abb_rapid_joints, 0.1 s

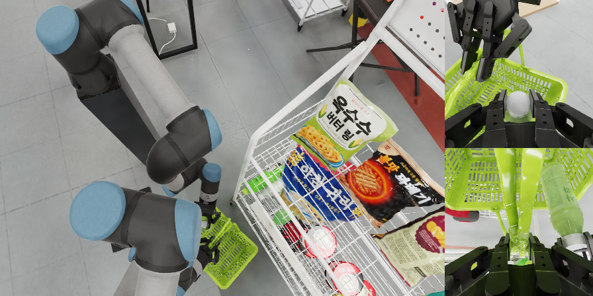R joints -303 21 118 -185 -69 22, 178 -383 413, 65 35 -67, -46 89 2, 21. L joints -254 18 76 -218 -123 43, 160 -297 415, -39 -59 -71, -81 58 -4, 29. Camera 210 -397 1634, 12 32 -94, 93 -36 0
T_ROB_R: MoveAbsJ [-302.9,20.8,117.9,-184.9,-69.3,22.2], vmax, fine, tool0;
T_ROB_R: g_MoveTo 21.0;
T_ROB_L: MoveAbsJ [-253.7,18.0,76.4,-217.6,-122.6,43.0], vmax, fine, tool0;
T_ROB_L: g_MoveTo 29.4;

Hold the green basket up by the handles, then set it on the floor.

T_ROB_R: MoveAbsJ [-302.9,20.9,117.9,-185.0,-69.3,22.3], vmax, fine, tool0;
T_ROB_R: g_MoveTo 0.4;
T_ROB_L: MoveAbsJ [-254.2,21.9,70.2,-216.5,-123.6,41.5], vmax, fine, tool0;
T_ROB_L: g_MoveTo 0.0;
